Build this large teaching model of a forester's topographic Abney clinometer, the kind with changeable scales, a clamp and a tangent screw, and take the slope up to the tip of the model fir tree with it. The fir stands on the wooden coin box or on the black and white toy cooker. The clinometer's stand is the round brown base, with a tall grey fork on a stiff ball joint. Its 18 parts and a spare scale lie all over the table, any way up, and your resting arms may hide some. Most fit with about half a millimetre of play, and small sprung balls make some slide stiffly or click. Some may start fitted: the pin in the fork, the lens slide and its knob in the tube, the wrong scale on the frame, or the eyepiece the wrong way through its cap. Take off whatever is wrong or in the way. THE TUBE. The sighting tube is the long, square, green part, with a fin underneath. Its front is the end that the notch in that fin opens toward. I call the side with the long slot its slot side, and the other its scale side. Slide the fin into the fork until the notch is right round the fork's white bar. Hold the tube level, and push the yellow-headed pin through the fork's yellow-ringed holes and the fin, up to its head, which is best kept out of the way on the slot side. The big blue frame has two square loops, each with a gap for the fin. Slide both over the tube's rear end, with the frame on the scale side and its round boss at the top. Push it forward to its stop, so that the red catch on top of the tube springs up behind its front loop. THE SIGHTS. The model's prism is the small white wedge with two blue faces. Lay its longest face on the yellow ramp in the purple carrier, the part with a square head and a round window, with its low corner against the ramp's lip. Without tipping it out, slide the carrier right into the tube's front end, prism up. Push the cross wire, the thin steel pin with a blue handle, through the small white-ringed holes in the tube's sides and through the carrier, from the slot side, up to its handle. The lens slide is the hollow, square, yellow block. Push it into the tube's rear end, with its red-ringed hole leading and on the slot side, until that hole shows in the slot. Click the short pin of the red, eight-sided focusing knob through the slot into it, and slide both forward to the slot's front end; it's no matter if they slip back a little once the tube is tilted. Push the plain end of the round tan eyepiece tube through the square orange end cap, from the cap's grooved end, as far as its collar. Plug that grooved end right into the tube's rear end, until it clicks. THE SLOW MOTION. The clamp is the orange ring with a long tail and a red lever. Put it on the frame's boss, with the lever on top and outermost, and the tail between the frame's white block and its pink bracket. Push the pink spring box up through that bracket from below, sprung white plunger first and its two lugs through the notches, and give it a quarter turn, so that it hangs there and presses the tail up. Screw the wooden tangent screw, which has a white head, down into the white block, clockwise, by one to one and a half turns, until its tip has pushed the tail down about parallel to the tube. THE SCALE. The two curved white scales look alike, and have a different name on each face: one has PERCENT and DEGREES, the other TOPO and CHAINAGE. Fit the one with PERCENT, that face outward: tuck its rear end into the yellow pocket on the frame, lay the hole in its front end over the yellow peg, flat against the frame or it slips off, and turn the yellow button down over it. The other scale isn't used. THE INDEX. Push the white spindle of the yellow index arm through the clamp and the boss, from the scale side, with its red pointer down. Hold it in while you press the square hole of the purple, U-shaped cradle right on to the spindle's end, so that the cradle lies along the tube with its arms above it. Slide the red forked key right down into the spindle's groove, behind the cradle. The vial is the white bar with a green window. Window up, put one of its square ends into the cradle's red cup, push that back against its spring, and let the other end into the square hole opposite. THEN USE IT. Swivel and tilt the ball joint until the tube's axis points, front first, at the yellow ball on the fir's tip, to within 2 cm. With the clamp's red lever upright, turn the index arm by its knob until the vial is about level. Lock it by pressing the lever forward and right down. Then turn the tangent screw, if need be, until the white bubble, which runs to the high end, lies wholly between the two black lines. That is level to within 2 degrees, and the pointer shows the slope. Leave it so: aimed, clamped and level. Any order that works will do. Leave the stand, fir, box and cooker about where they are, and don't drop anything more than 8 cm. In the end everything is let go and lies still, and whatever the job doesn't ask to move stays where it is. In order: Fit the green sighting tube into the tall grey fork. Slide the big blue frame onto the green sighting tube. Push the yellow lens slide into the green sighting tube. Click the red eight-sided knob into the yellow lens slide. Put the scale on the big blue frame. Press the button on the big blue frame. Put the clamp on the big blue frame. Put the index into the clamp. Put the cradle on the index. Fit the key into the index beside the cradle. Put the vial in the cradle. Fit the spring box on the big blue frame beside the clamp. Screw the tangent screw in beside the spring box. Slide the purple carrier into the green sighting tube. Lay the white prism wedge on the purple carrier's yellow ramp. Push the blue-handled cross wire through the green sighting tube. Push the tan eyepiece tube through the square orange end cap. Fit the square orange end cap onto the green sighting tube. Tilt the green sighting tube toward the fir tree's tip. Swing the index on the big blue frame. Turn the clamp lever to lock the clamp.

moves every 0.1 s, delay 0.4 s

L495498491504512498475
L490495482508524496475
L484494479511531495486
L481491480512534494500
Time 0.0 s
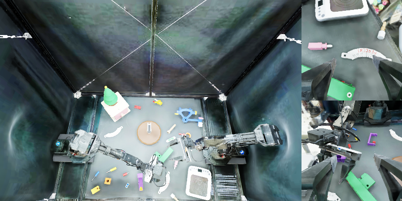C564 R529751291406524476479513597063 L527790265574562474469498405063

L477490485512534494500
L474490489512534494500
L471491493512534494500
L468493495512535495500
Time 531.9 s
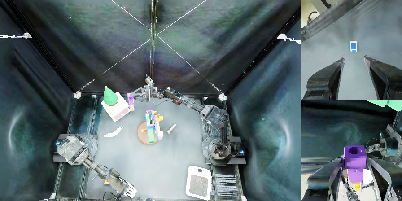C564 R473729369401500487500600501036 L470801249500600499412501548033

R500494495
R501494496
R501494498
R501494499
R502494499
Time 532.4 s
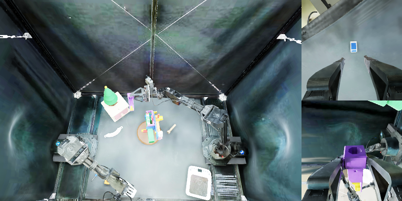C564 R473728368401500487500600500036 L470802249500600499412501548033

R501496500
R501497500
hold
hold
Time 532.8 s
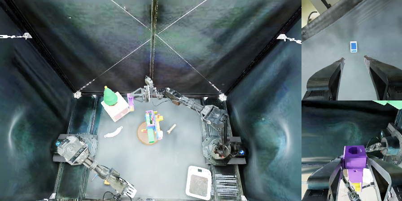C564 R473728368401500487500600500036 L470802249500600499412501548033

hold
hold
hold
hold
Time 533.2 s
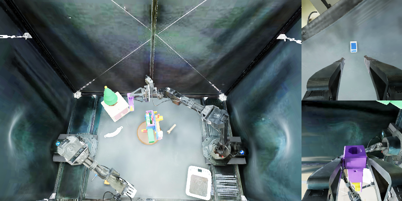C564 R473727368401499487499600500036 L470802249500600499412501548033

hold
L501508500
L501515499
L501517501
L500514501
L500512501
L500511501
L499510501
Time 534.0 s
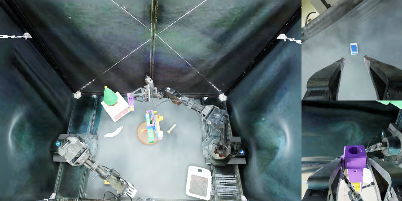C564 R473727368401499487499600500036 L470805249500600499412501548033

L500506501
L500506500
L500507500
L500506501
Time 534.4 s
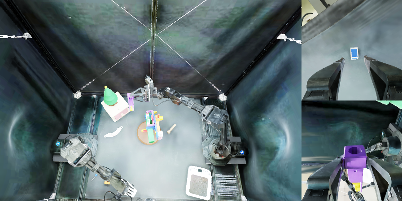C564 R473727368401499487499600500036 L470809249500600499412501548033

L500503501
L500501502
hold
hold
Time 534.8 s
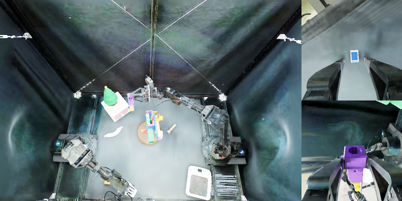C564 R473727368401499487499600500036 L470812249500600499412501548033

L500501500501500500492
L500500500501500500492
hold
hold
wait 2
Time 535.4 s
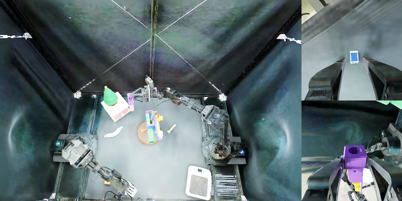C564 R473727368401499487499600500036 L470812249500600500412500548026

L501499499500500500487
L500499499500500500487
L501499499499500500492
hold
hold
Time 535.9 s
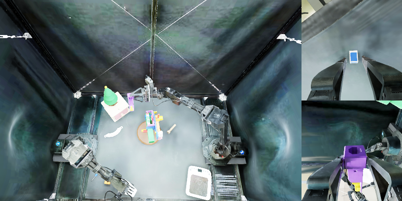C564 R473727368401499487499600500036 L470812249500600500412500548020

hold
L500499499500500500487
L501499500500500500487
L501499499500501500488
L501499500500500500488
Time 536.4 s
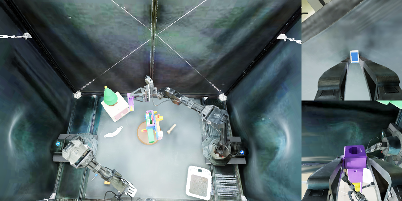C564 R473727368401499487499600500036 L469812249500600500412500547014

L500500501500500500488
hold
hold
hold
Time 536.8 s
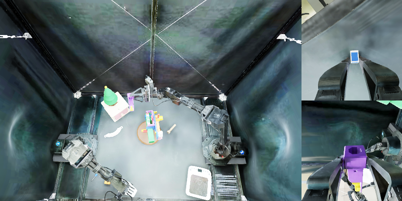C564 R473727368401499487499600500036 L470812249500600500412500548013

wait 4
L500491500
L500482500
L501466500
L505453499
L513446510502501496490
L521444522505501493490
L527447535508501492490
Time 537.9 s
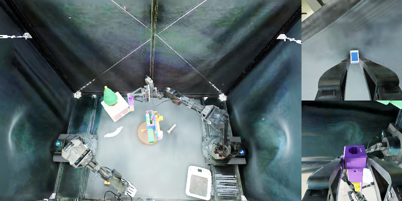C564 R473727368401499487499600500036 L469808250498600501412498548013

L529449541510501491490
L528451544511500491490
L526451545511499491490
L523450546511498491490
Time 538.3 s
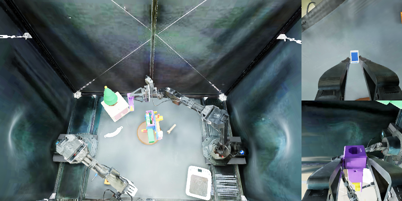C564 R473727368401499487499600500036 L474792256503600507413499550013

L520450547511497492490
L516448548512496492490
L513448548512495492490
L509448549512494492490
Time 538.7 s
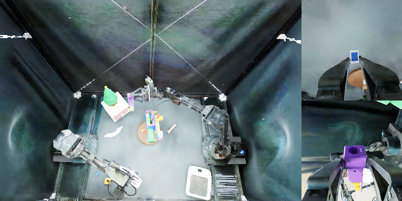C564 R473727368401499487499600500036 L482777271511597520414500550013

L506447549512493492490
L503447550512492493490
L500447549512491493490
L498450552511489494490
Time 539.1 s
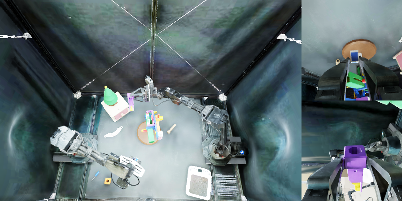C564 R473727368401499487499600500036 L487761287517592535411499546013

L496453554511487494490
L496462551509486496490
L497470546507487497490
L497475542506487497490
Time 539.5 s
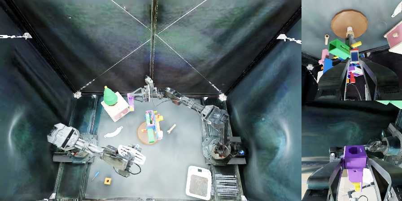C564 R473727368401499487499600500036 L487745304518585550407498538013

L498483529504491498490
L498485528504491499490
L497484532505490499490
L495482539505487499490
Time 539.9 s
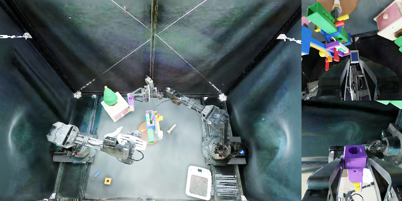C564 R473727368401499487499600500036 L486734321512579559403498523013

L496487529504490499490
L495488527504490500490
L494487527504490500490
L492486529504490500490
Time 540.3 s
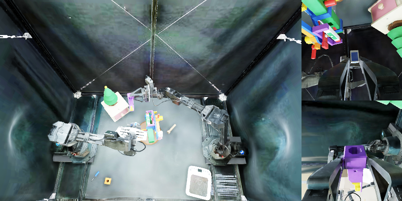C564 R473727368401499487499600500036 L484729331506577564401499511013

L494490522504492500490
L495492518503494500490
L496493515503494500490
L496492515503494499490
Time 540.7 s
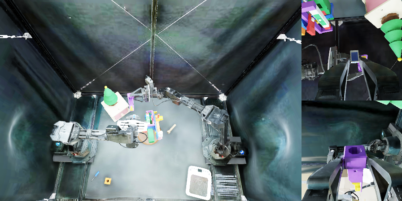C564 R473727368401499487499600500036 L481725340499575567400498500013

L496493514503495500490
L497493512502496499490
L498496509502497500490
L498497509502497500490
